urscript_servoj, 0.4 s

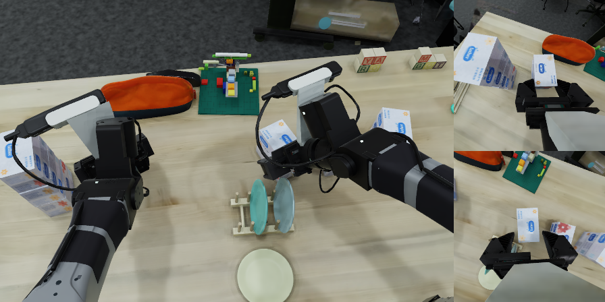R joints 24 91 61 -26 1 1, 380 -84 90, 51 22 -83, 38 -92 -1, 90. L joints -4 82 49 -12 -21 -19, 405 288 119, 69 31 -66, 41 -91 -1, 59. Camera 19 90 768, 49 -5 -87, -11 -99 0
servoj([0.4125, 1.5954, 1.0652, -0.4532, 0.0113, 0.0228]) # right
rq_move(10) # right
servoj([-0.0745, 1.4291, 0.8606, -0.2026, -0.3629, -0.3295]) # left
rq_move(93) # left

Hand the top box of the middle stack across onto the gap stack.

servoj([0.4103, 1.5770, 1.1353, -0.5523, 0.0100, 0.0215]) # right
rq_move(9) # right
servoj([-0.0964, 1.3242, 0.9369, -0.3715, -0.3037, -0.2805]) # left
rq_move(140) # left
